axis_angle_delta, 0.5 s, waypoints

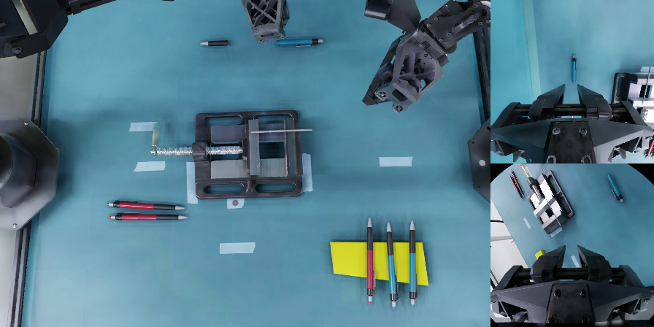R 98 -180 142, -15 43 -89, 81 -46 -36, 26. L 261 -40 97, 7 -33 -94, -100 -2 -6, 26. Camera -156 1 782, 22 3 -98, -1 -100 -4

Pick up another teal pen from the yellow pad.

right position: -9.6 0.9 -1.3; rotation: -0.19 -0.33 -0.92 20.6; gripper: 2.7
left position: -4.8 1.8 5.9; rotation: -0.03 -1.00 -0.06 18.1; gripper: 2.7
